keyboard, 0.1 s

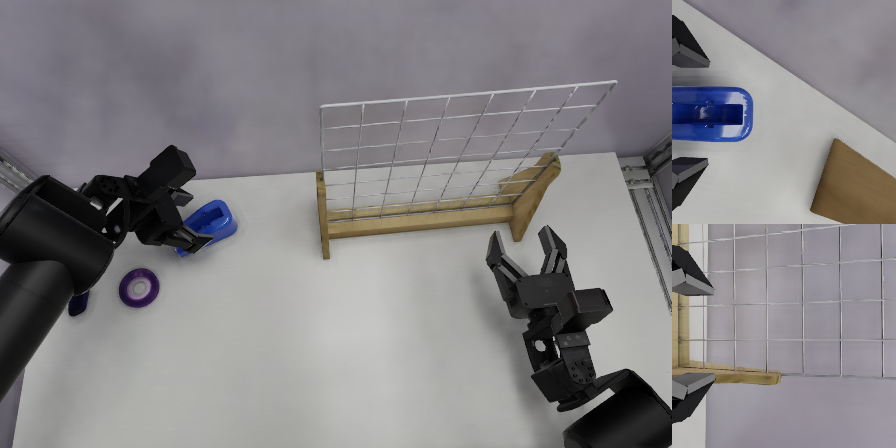R 280 677 253, -12 9 99, 99 0 12, 70. L -240 760 311, 43 86 26, 50 1 -87, 80. Camera 816, 0 93 37, 100 0 0

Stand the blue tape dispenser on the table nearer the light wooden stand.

L> f6 w1 x1
